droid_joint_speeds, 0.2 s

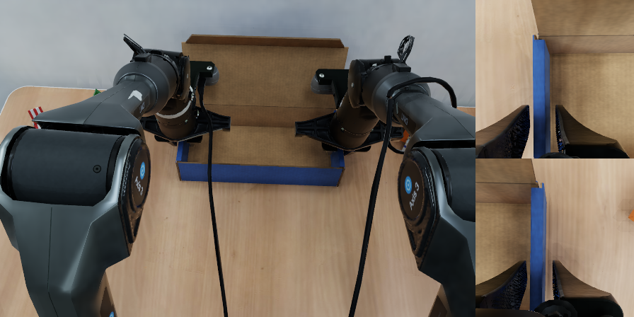R joints 2 113 -74 0 42 4, 419 -117 39, 25 2 -97, 3 -100 -1, 25. L joints -4 111 -72 3 42 -6, 416 147 43, 26 1 -97, 3 -100 0, 25. Camera -30 23 655, 56 4 -83, 7 -100 0

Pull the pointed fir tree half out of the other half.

[0.00, 0.00, -0.01, 0.03, 0.02, 0.01, 0.74, 0.00, 0.00, 0.00, 0.00, 0.00, 0.00, 0.74]
